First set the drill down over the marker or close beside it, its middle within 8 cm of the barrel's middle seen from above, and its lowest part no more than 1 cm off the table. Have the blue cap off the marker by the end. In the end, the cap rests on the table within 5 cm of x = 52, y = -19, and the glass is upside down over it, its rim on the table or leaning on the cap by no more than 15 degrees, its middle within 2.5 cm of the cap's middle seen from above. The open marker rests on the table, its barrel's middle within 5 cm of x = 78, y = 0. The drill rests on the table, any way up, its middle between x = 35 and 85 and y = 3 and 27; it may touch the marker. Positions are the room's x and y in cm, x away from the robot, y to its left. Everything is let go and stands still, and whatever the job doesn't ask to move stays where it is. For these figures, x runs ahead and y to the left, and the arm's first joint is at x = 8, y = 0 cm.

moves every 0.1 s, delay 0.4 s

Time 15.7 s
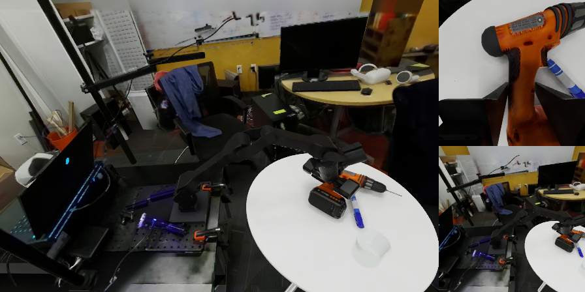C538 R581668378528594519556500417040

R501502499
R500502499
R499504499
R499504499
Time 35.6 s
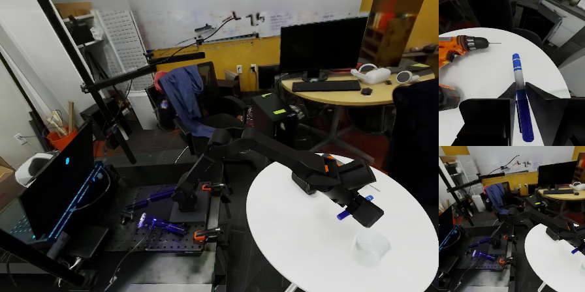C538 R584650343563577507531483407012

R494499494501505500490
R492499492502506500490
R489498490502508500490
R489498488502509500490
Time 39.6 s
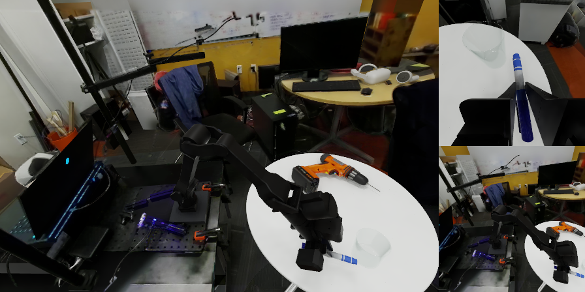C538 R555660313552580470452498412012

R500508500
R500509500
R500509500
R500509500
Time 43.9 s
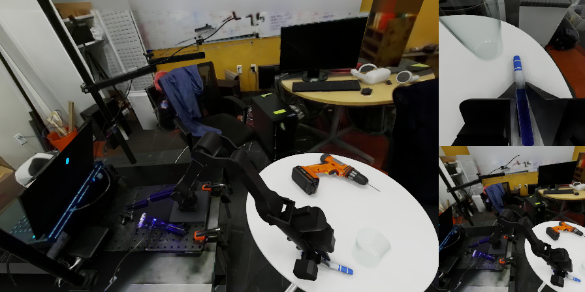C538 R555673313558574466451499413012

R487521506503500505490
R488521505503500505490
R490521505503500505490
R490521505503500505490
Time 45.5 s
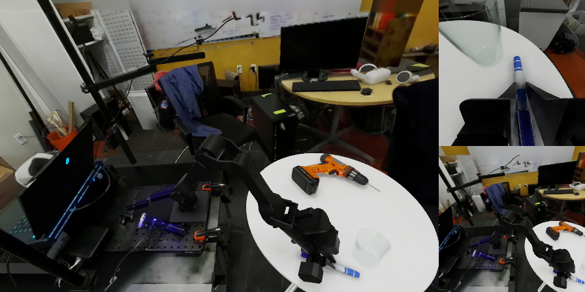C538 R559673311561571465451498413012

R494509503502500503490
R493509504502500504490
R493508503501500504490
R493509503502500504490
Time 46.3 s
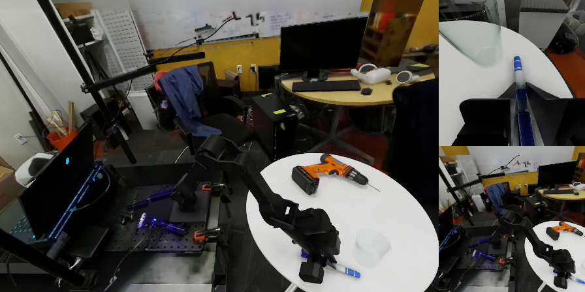C538 R559673311560572465451499413012

R494507502501500503490
R494507503501500503490
R495506503502500503490
R495508503502500503490
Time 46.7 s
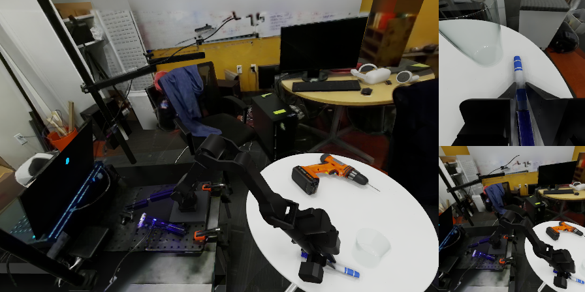C538 R559673311560573466451498413012

R495507502
R495508503
R495508503
R495508502
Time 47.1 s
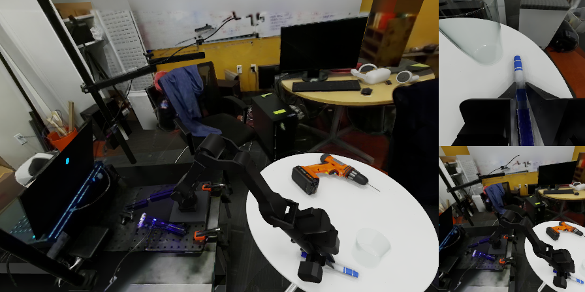C538 R558673311559573466451498413012

R495508502
R495508503
R495508503
R494508502
R495508502
R495509503
R495508503
R498507502
R500507499501500503490
R505505497502500503490
R507504496502500504490
R507504497502500504490
R507504496502500503490
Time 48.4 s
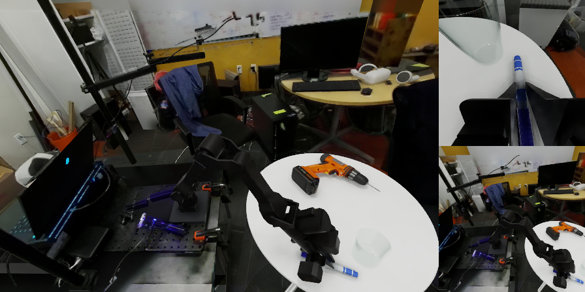C538 R559673311558574466451498413012

R508503495502500503490
R506504496501500503490
R504503498
R502502499
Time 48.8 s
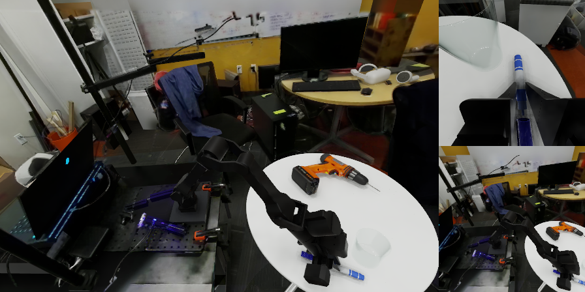C538 R563673309555577467451498413012

R502499499
R503494498
R502486499
R502477499
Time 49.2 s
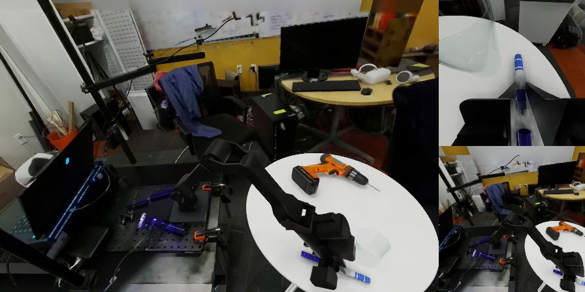C538 R564673308554578468451498413012

R503475498
R503479498
R501490499
R501496500
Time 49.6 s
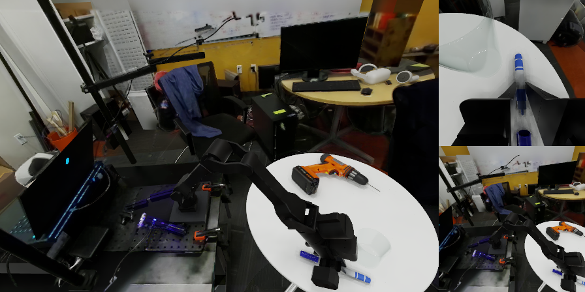C538 R565669307552580469451498413012

R501498500
R501497499
hold
R501498500
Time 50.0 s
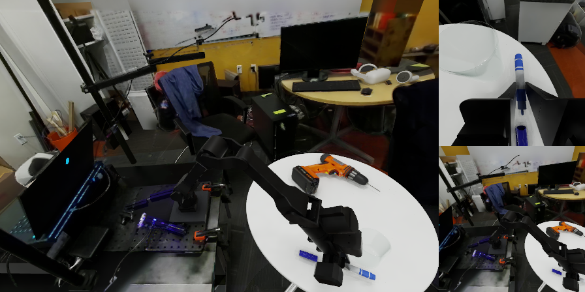C538 R565666307552580469451498413012

hold
R501498499
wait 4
R499492501
R500485501
R500470501
R499458501
R507459510500497500490
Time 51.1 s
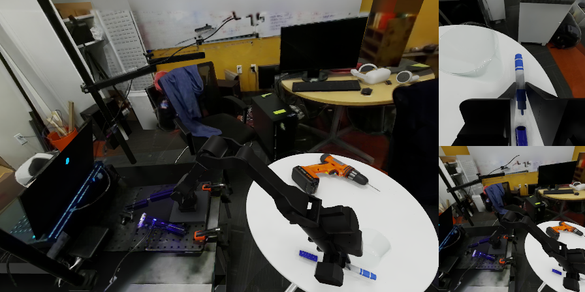C538 R565663307552580469451498413012

R515465519500495500490
R514481519500495500490
R511493514500497500490
R509499510500498500490
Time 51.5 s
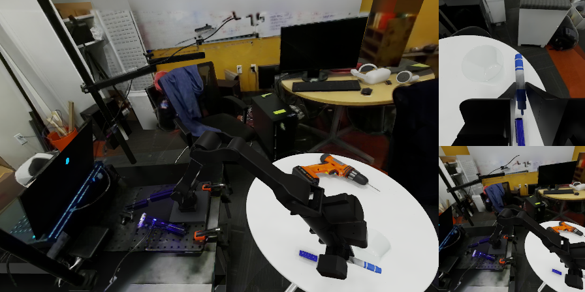C538 R566650308553579469452498412012

R509498511500497500490
R509497512500497499490
R509498511500497500490
R509499511
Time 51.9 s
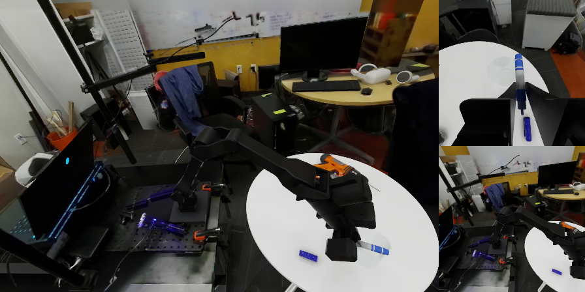C538 R571645315554580473457498410012

R507498507500498500490
R507499508
R508499509500498500490
R509498511500497499490
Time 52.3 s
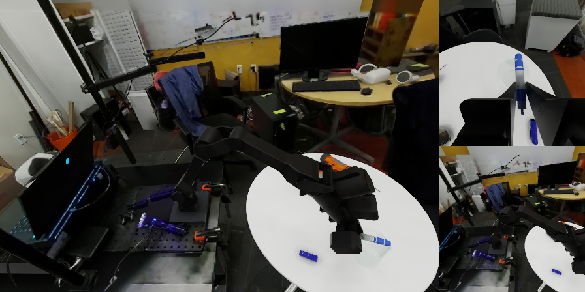C538 R575644319555579475461498408012

R509499512500497500490
R509499511500497500490
R510498511
R510498512500497500490
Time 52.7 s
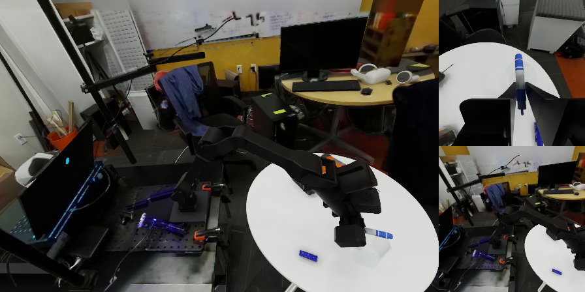C538 R578644323556579476464498407012

R507499509
R507499509500498500490
R508499509500498500490
R509499511500497500490
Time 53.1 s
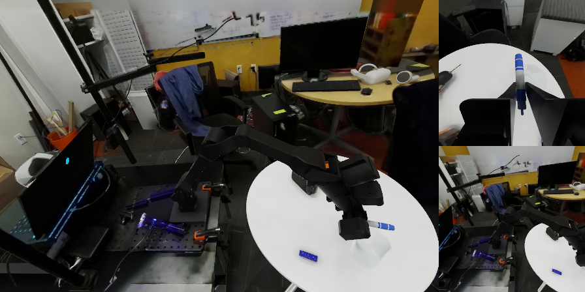C538 R582643328557579478467498406012

R509498512500497500490
R510499512500497500490
R510499512500497500490
R510498512500497500490
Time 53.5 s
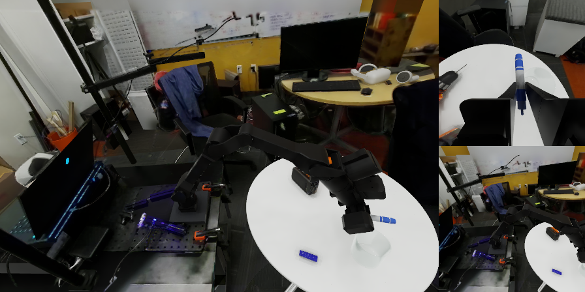C538 R585642331558579480470498405012

R507499509
R507500508500498500490
R508502510500498500490
R509502511500497500490
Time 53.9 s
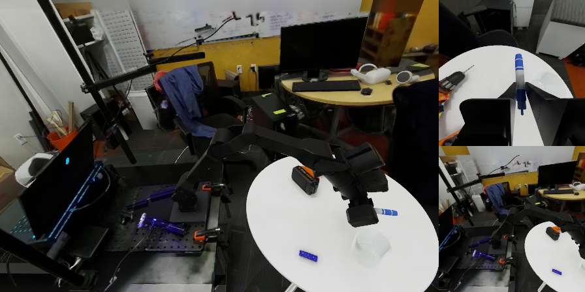C538 R589642336559579482474498403012

R509502512500497500490
R509502511500497500490
R510502511500497500490
R509502510
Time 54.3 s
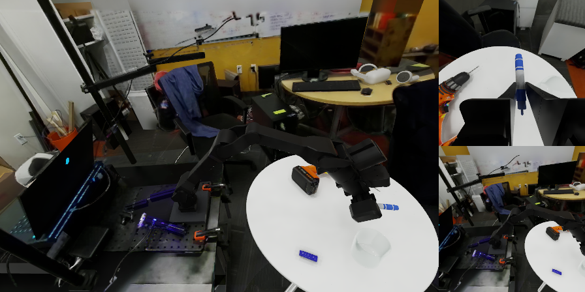C538 R592642340559579484477498403012

R507506508500498500490
R507509508
R507511509500498500490
R507510508500498500490
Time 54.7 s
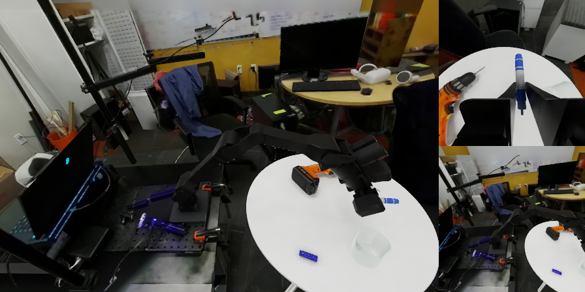C538 R596643344560579487481498402012

R507510507500497500490
R508510507
R507509508500498499490
R506511507
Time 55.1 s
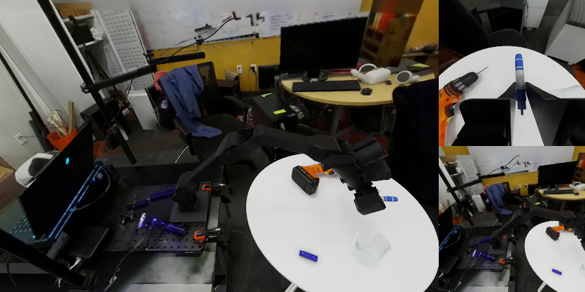C538 R599647348560579488483498401012

R506512507500498500490
R506513507
R507511507500498500490
R506512507
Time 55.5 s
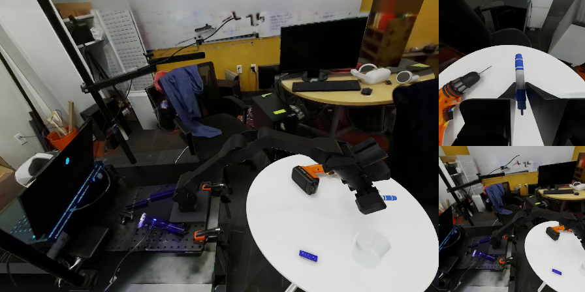C538 R601651351561578490486498401012

R506512507500498500490
R506513507
R505510504
R505508504500499500490
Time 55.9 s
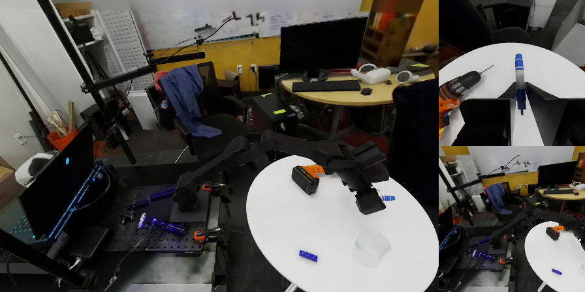C538 R603656353561579491488498401012

R505509505
R505511506500498500490
R505511505
R505509505500498499490
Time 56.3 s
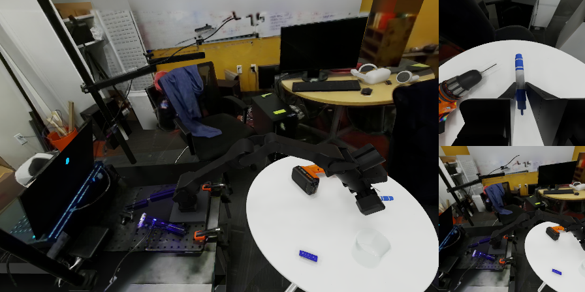C538 R606660356561579493491498400012

R504508504
R503507503
R503507503
R503506503
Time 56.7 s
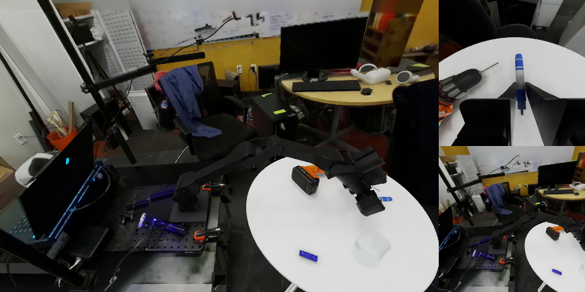C538 R608665358562579494493498400012

R503504502500499500490
R502504502
R501505501
R501505501
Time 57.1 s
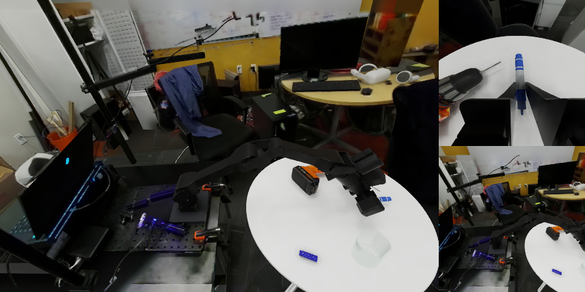C538 R609667360562578495494498400012

R501505502
R501505501
R502504501
R501505500
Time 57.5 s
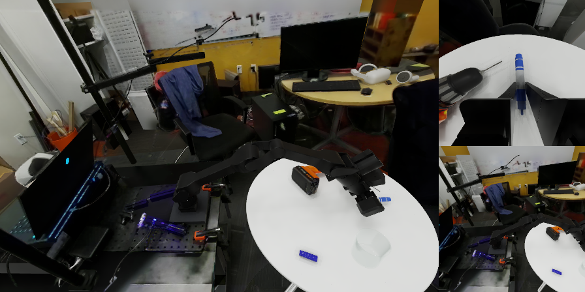C538 R609669360562579495494498400012

R501505501
R501504500
R502504501500499500490
R501503501
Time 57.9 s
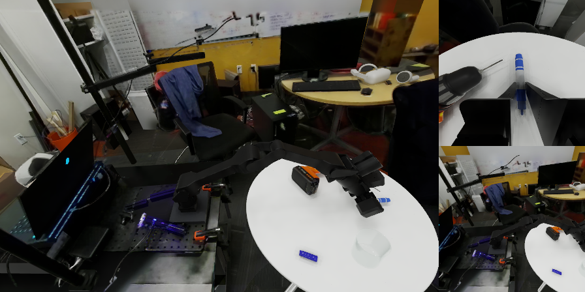C538 R609671361562579495494498400012

R500503500
R500504500
R500503500
hold
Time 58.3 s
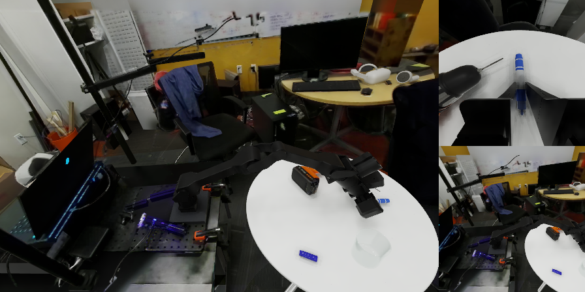C538 R610672361562579495495498400012

hold
hold
hold
hold
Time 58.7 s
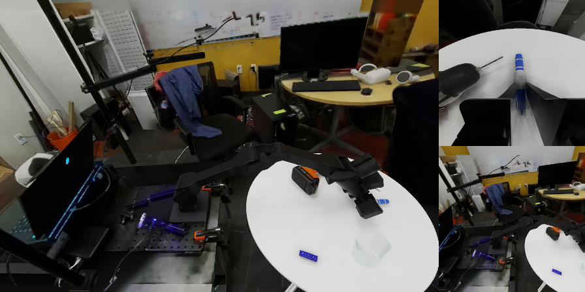C538 R610673361562579495495498400012

R500500500500500500517
R500500500500500500517
R500500500500500500516
hold
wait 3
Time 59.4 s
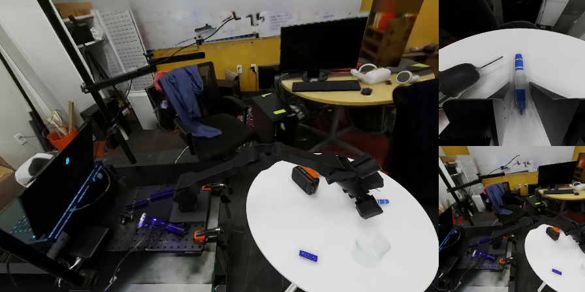C538 R610673361562579495495498400028

R497496500500500500506
R495491500500500500506
R488482494499501497513
R481475488498503494509
R473473477498505488506
R469472470497506484500
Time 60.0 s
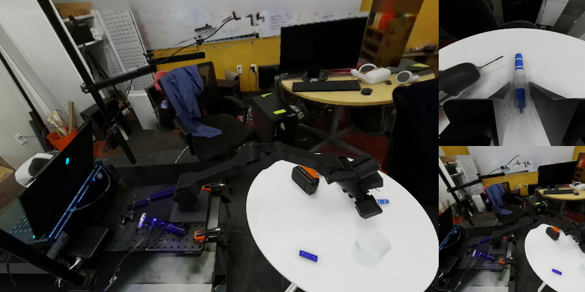C538 R609672361562579495495498400034

R476482476497505488510
R486489487498503493510
R491492492499502495500
R490493491500502495500
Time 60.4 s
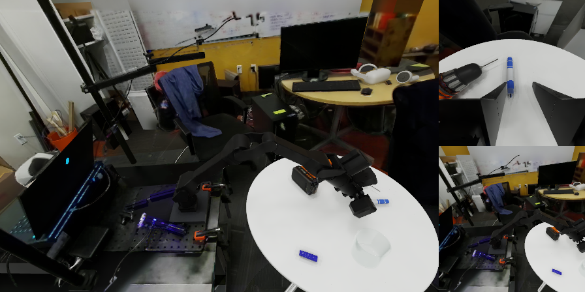C538 R600661353572568490489497401044

R490493490499502495500
R491493491499502495500
R490493491499502496500
R493495494500501497500
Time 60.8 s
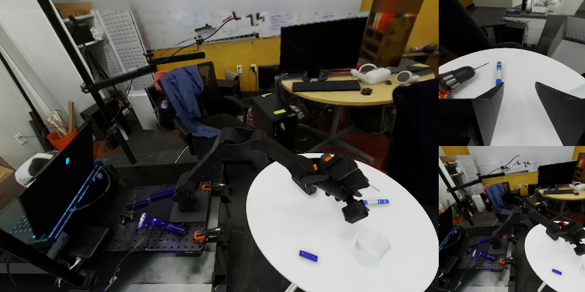C538 R595656348578561485484495401053

R493495493499501497513
R492493492499502496513
R490493491499502495505
R490493490499502495500
